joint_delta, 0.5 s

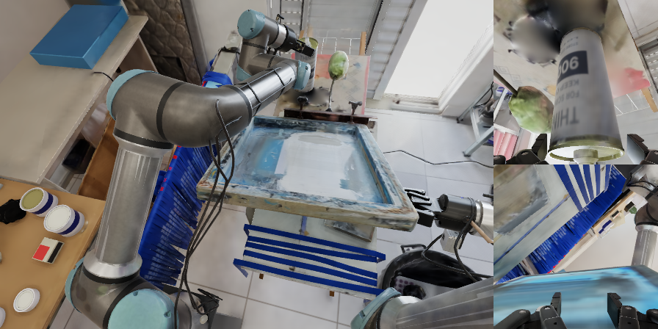R joints 47 -82 130 -60 -36 228, 375 -154 175, 13 99 -12, -77 17 62, 55. L joints 76 -37 61 -162 -106 14, 940 106 167, 63 -44 -64, 58 82 0, 87. Camera 58 16 775, 49 24 -84, 25 -96 -13

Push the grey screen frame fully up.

R500500500500500500501 L495533460507504497496
